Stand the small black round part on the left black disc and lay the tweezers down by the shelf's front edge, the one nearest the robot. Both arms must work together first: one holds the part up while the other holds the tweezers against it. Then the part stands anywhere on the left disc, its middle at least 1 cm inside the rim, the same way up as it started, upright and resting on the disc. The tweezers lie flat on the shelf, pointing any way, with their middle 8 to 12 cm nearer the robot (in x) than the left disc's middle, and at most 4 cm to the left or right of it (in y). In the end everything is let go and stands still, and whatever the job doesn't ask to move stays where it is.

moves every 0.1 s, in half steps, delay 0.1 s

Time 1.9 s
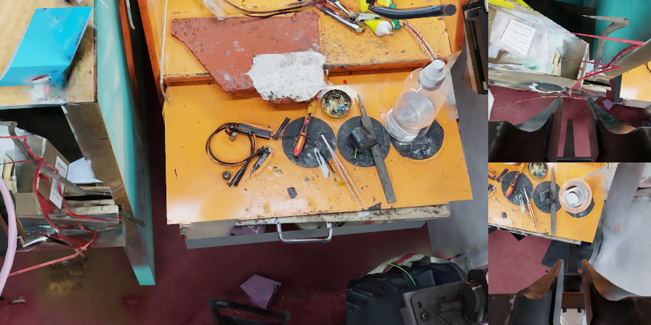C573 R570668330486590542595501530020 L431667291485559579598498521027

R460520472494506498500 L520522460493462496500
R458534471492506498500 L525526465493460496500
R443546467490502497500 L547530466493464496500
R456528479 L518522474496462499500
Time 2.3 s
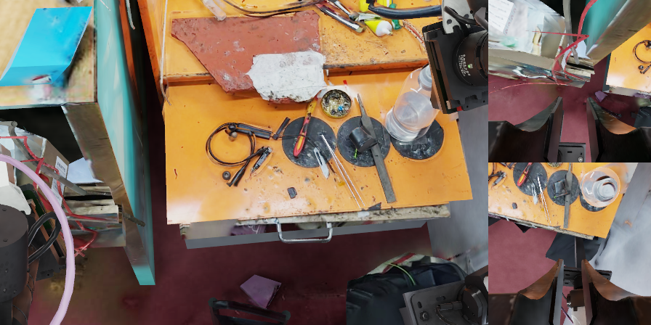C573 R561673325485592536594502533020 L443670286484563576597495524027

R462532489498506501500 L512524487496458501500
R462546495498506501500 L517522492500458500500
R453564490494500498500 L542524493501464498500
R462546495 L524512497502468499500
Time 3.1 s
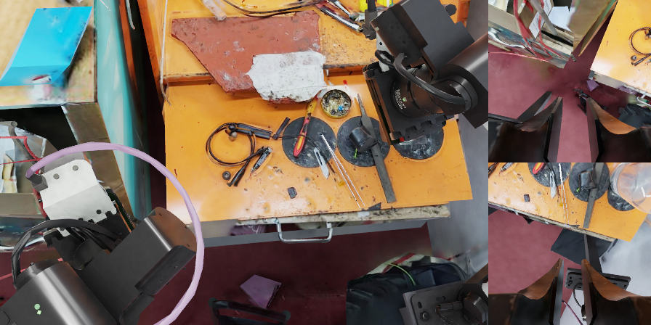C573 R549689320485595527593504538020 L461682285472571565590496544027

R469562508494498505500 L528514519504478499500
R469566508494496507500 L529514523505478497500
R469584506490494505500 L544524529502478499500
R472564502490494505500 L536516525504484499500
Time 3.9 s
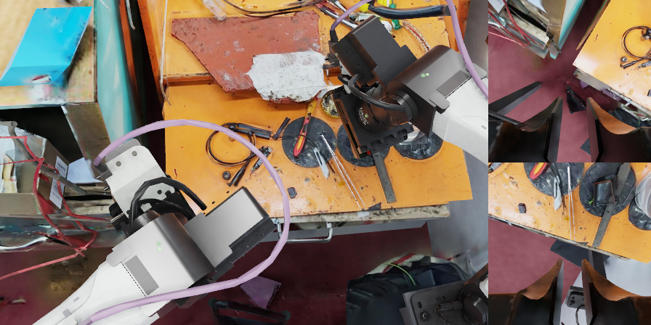C573 R544711322485597518591506542020 L474694291463574557582497557027

R486560504493492504500 L541528539502486492500
R486554506496494507500 L544530544501484490500
R490564505494494505500 L549540554499482489500
R496550501493496504500 L533530543500484494500
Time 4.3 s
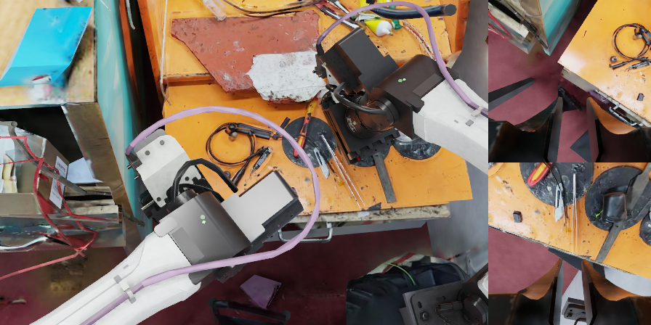C573 R542722322484598515589507545020 L481701297462575554579496562027

R495540503495496503500 L529532544498484493500
R493532502 L528534548498484491500
R496538501 L532546561498480491500
R499534496 L523538544497486495500
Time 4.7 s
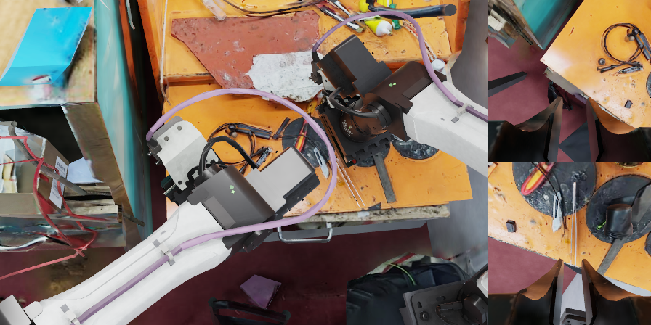C573 R542728323484598514588508546020 L487708303461578549574495567027

R499526496 L521540543498486493500
R499520496 L518544547498484493500
R499520496 L521554558496482493500
R500518492 L514546546497484495500
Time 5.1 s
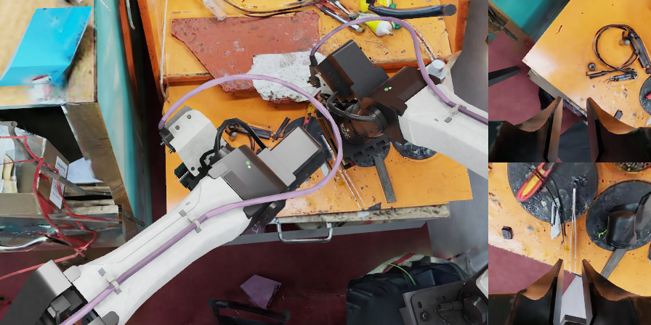C573 R541731324483598514588508547020 L490715308461580546571494571027

R502514492494500500500 L510544536497488495500
R502510492 L506536531499490496500
R502508492 L503538532499492498500
R503510490494500500500 L502538530498492499500
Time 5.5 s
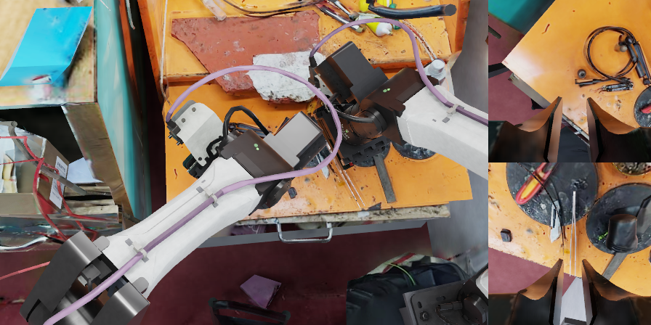C573 R541732324483597515588508547020 L492724314460582542566494575027

R503508490494500500500 L502532523500494500500
R503508490494500500500 L501526519
R503508490494500500500 L497522516
R503508490494500500500 L493524510
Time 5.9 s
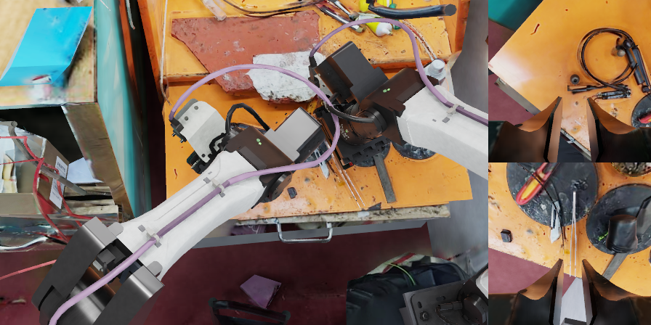C573 R541732324483597515588508547020 L493728317461582542565492575027

R503508490494500500500 L490528507496496505500
R503508488494500500500 L487532502494496505500
R503510488494500500500 L484536499494496507500
R505508491494500500500 L482532497494496507500
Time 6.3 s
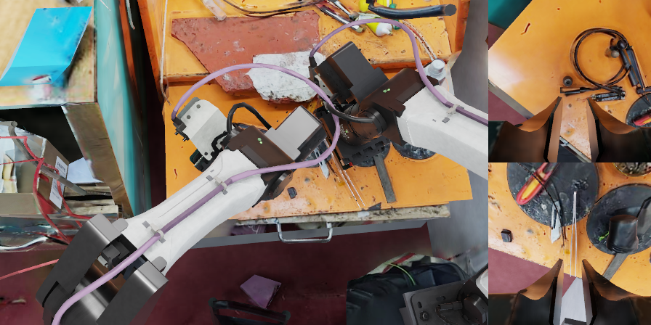C573 R541732324483597514588509547020 L494730319462582543565490576027

R502506492 L483526495494498507500
R502506494 L483522495494498507500
R502504494 L483518495494498507500
R502506494 L481518494493496508500
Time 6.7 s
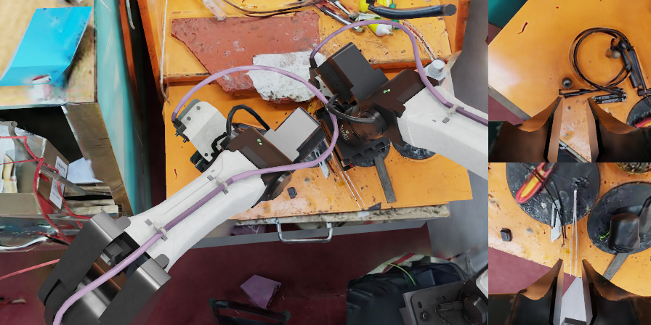C573 R541732323482597514588509547020 L495731319463582543564489576027

R504506495 L481518494493496508500
R502504494 L481516494493498508500
R504506495 L481516494493498508500
R502506494 L479516494493498508500
R502506494 L481516494493496508500
R504506495 L481516494493496508500
R502504494 L481516494493498508500
R502504494 L481516494493498508500
R504504495 L481516494493498508500
R504504495 L481516494493496508500
R502504494 L479516494493496508500
R502504494 L481514494493498508500
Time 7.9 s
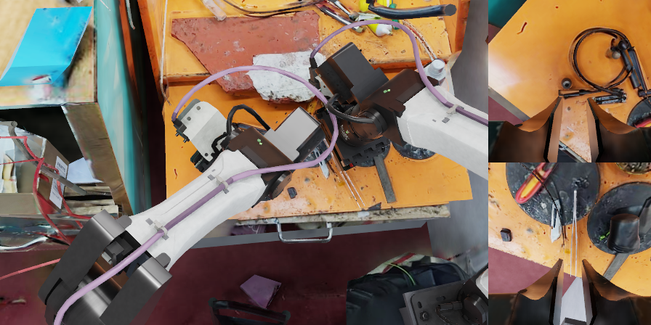C573 R541732323482597514588509547020 L494732319462582543564490576027

R502504494 L483510493494498507500
R502504494 L483508493494498507500
R502504494 L483508493494498507500
R504504495 L485508494496498507500
R503504497 L485508494494498507500
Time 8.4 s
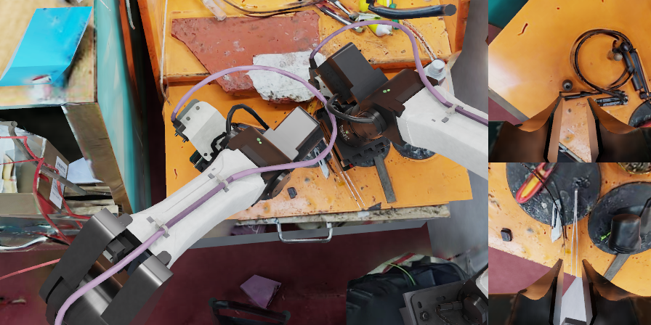C573 R541733323482598513588510547020 L494732319462582543564490576027

R503502497 L486508492494498507500
R503502497 L486508492494498507500
R503502497 L486508492494498507500
R503502497 L486508492494498507500
R502510501 L482518499494498507500
R503520503498502499500 L478524504494498507500
R503518503 L479522502496498505500
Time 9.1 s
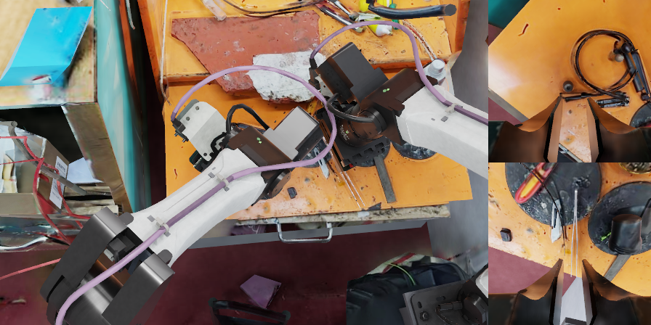C573 R541733323482598512588510546020 L493733320461582542564491577027

R501520502 L485520502
R499516504 L493520502
R498520506 L496520505
R499514504 L496516505
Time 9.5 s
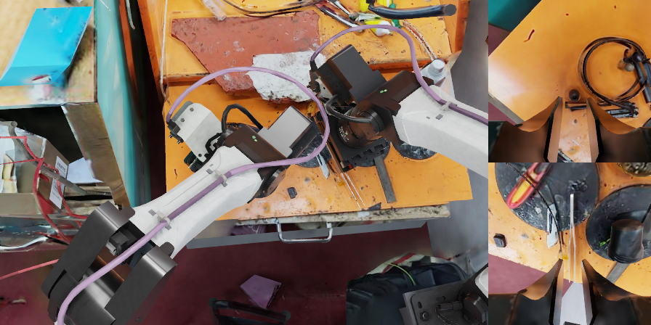C573 R542736323483598512588510546020 L491736320460582540563493578027

R499514504 L497518503
R498514501 L497518503
R499514502 L497518503
R500514500 L496516501
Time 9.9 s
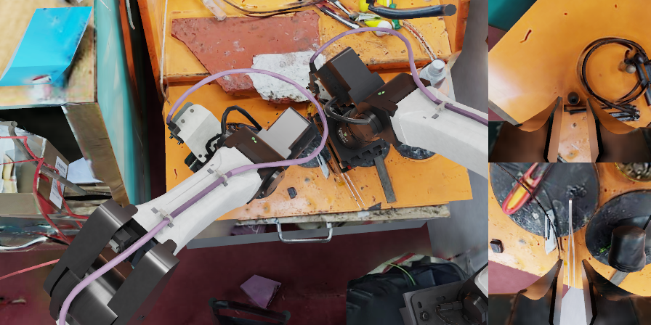C573 R542738324483598512588510546020 L491738320460582540563493578027

R499510502 L497514503
R499506502 L497510503
R500504500 L498508501
L496508501
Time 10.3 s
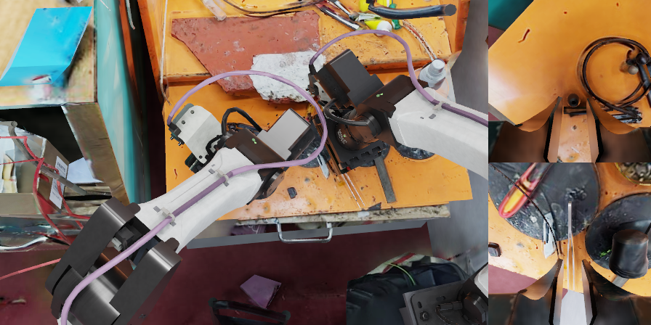C573 R542740324483598512588510546020 L491739320460582540563493578027

L496506501
L496506501
L496506501
L496506501
L496506501
L496506501
L498504501
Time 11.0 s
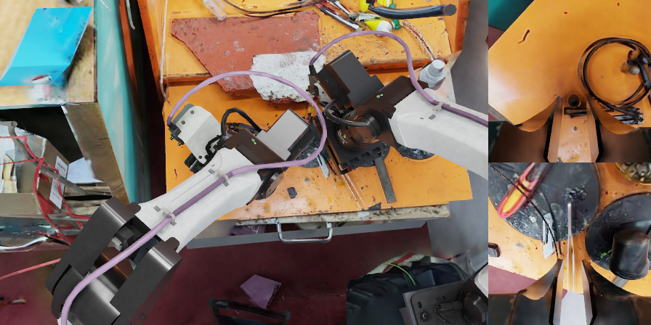C573 R542740324482598512588510546020 L491739320460582540563493577027

hold
hold
hold
hold
R500500500500502500480 L500498500499500502474
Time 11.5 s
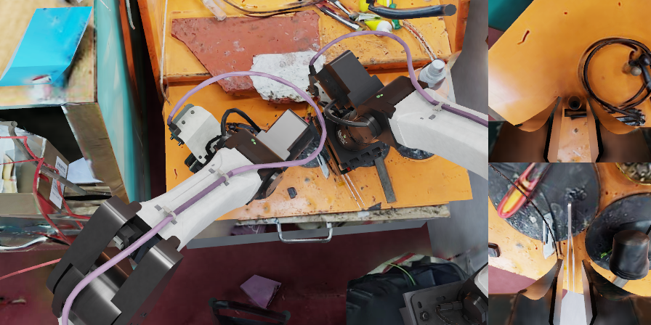C573 R542740324482598512588510546020 L491740320460582540563493577027

R499500502500502500480 L500498500499500502474
R499500502500502500491 L499498502499500502487
L499498502499500502488
L499498502499500502488
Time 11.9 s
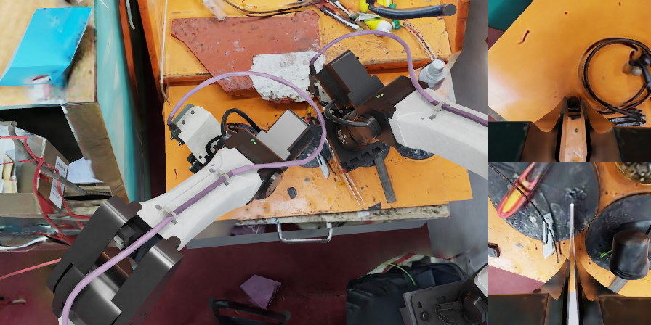C573 R542740324482598512588510546005 L491740320460582540563494577014

hold
R500488500 L499484502
R499474502 L499470502
R495450503498506501496 L498454499501506502490
R490428505496512505496 L498442499503514503490
R473406515497520510496 L497438497505526504490
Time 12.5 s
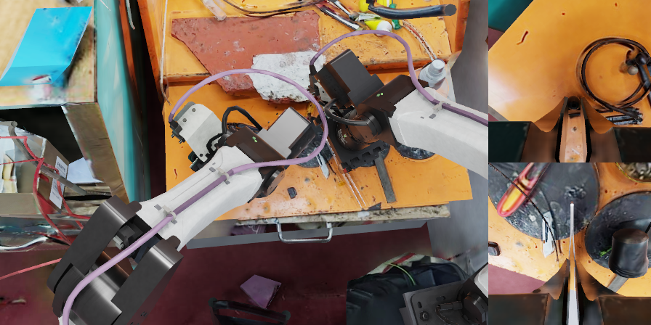C573 R542739324483598511589510545005 L491739320460582540564495576014

R461396520496528513496 L496428499509538505490
R468414511495524511496 L498432501512532501490
R457424511493526510496 L504434507516538501490
R449434510489526509496 L507438510518542501490
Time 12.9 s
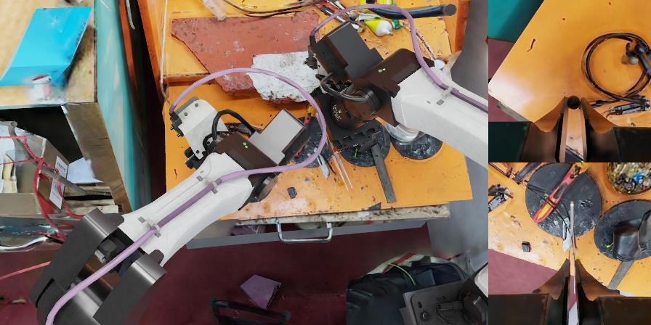C573 R536728329478597513592516536005 L489735319463582544575498566014

R454446509491522508496 L505446510516534501490
R444458513490524507496 L511438514519538499490
R435466508488526507496 L513436514521542498490
R441470504488522507496 L511442512520536497490
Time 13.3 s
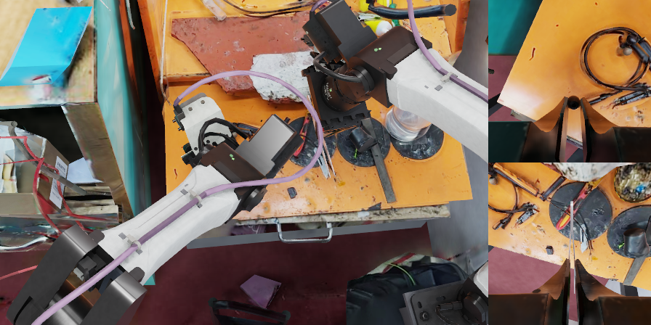C573 R530722333476596513595520525005 L488732318469580551586500552014

R431470507489522509496 L512438510520538495490
R426470510489526509496 L515438513520542495490
R435474510491522508496 L514446508516536494490
R427476506491524510496 L516442509517540492490
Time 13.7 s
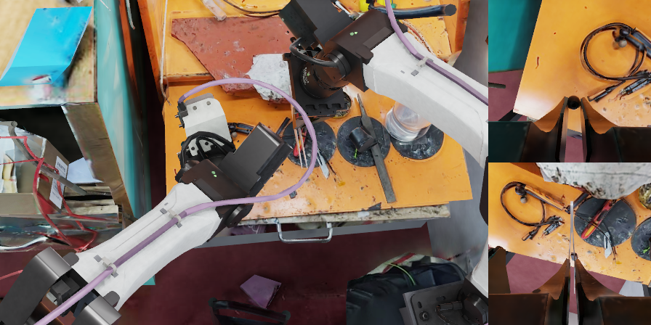C573 R520719336473596512596525514005 L487728317476577559594502535014

R421476506490526512496 L514442508517544490490
R431476507491522510496 L513448504515538490490
R424478503491522510496 L515442506517540490490
R428480498491522510496 L521442508518540489490
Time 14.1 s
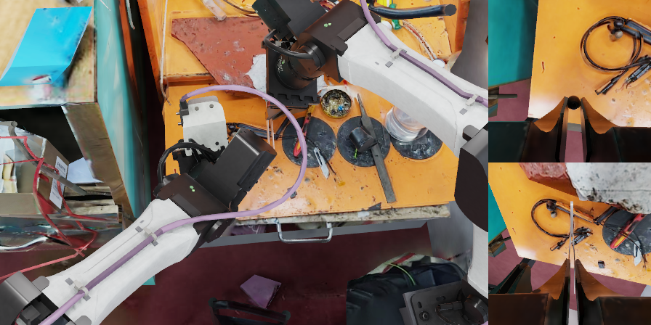C573 R511718339470595513595529505005 L485726316484576563598503520014

R428480496491522510496 L517448505516538488490
R434482489491520508496 L515446504516538488490
R445482488492518506496 L519448506518538489490
R451482488494516507496 L520450504518536489490
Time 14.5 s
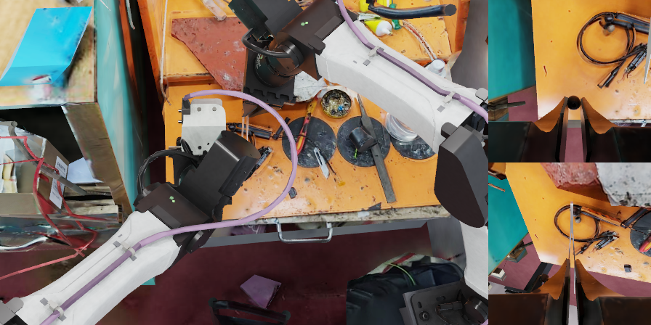C573 R501718340468594513594533494005 L484723315495575566600504502014

R458484488494514505496 L522450504516532488490
R470486489495510503496 L522452509517524486490
R472486490497508503496 L522452509517522486490
R475486486497508503496 L519454506517522486490
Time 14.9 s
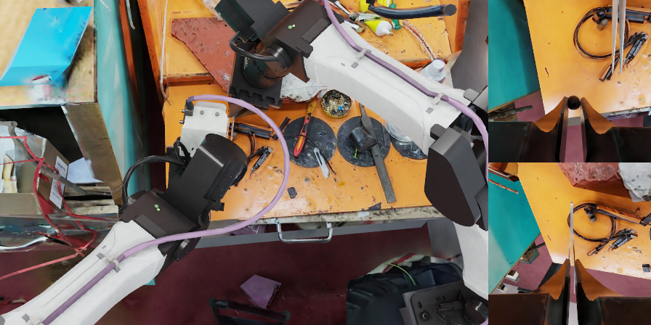C573 R496717339466593513593535488005 L483721314503575566599506490014

R471486483497508503496 L517452505517524486490
R471486485499506504496 L517452507517524484490
R471486485 L521452508517524484490
R474486490 L521452506517524486490
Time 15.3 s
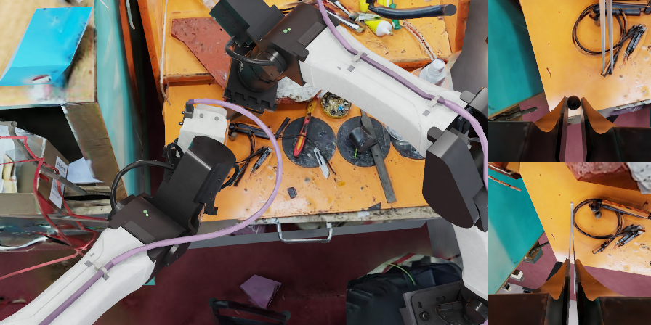C573 R494717338466593512592535485005 L482720313508574566598506481013

R477486493 L525454507517518486490
R480486496 L524456509515514484490
R482486499 L524458511515508484490
R482486499 L522460511515508484490
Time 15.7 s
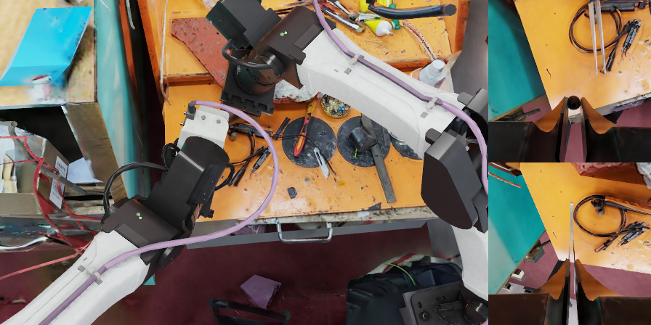C573 R494718337466593511592535485005 L482720313512574566597507475013

R482486499 L522460511515506484490
R482486499 L522458511515506484490
R482486499 L521458512516504482490
R486488498 L522458511516504482490
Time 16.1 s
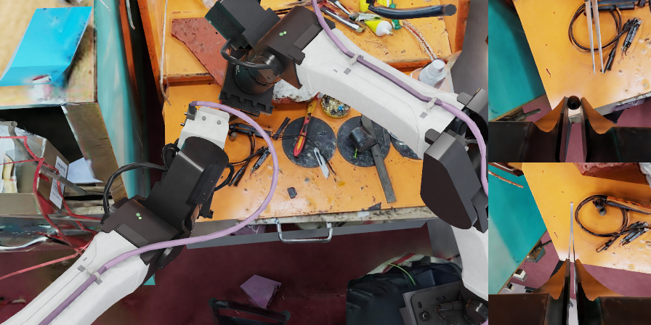C573 R493717337466593512592536485005 L482720313512574566596507474013

R494492498 L521458512516504482490
L521456512515504484490
L523456513516504482490
L523456513516504482490
